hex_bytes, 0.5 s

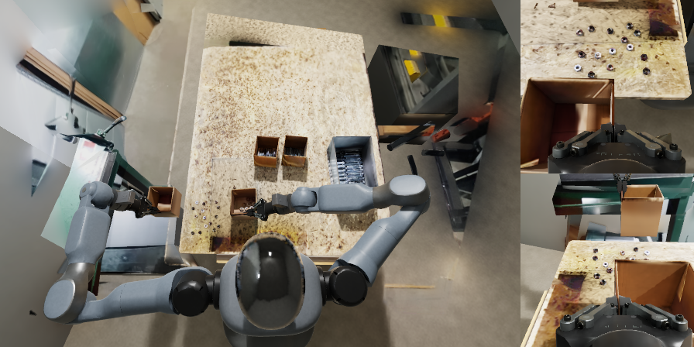R -88 1162 279, -80 60 -3, -4 0 100, 3. L -468 1176 293, 43 90 1, -1 1 -100, 3. Camera 1281, -2 93 37, 100 2 0

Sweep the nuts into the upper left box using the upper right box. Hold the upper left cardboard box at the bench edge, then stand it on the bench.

8DD8E99607A4815855FF364A837CDB7F78047FDFFF
